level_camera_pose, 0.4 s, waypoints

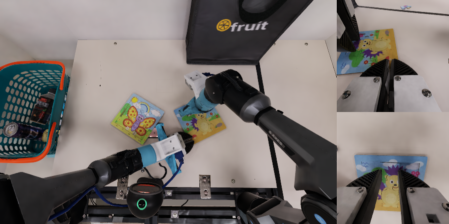R 100 558 173, -9 99 9, 89 4 45, 29. L 69 564 58, 81 50 31, 35 2 -94, 4. Camera 585, -1 96 28, 100 1 0
R525640293491599509589504545029 L517641265581550531535502406004

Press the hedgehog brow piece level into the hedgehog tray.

R524640293491599509589504545016 L514647263576558529535501406003
